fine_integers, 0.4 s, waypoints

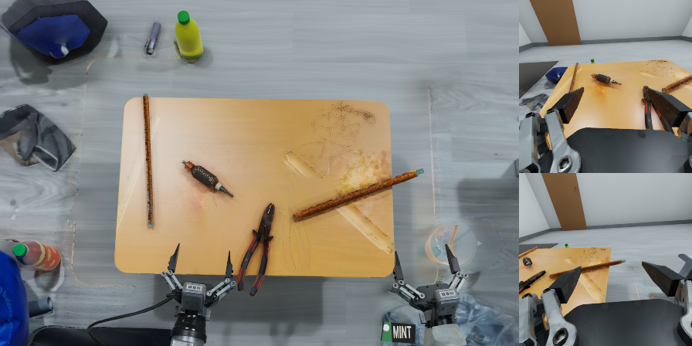R 428 -211 130, 97 14 -22, 14 -99 0, 101. L 425 223 110, 96 -11 -26, -12 -99 -1, 101. Camera 296 116 1365, 22 0 -98, 2 -100 1
42839,-21092,13012,-23767,-1706,-19047,10140,42526,22323,11030,24409,-1499,18709,10140

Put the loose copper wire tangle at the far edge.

46999,-20278,12063,-24094,-3128,-17926,10140,42526,22323,11030,24409,-1499,18709,10140
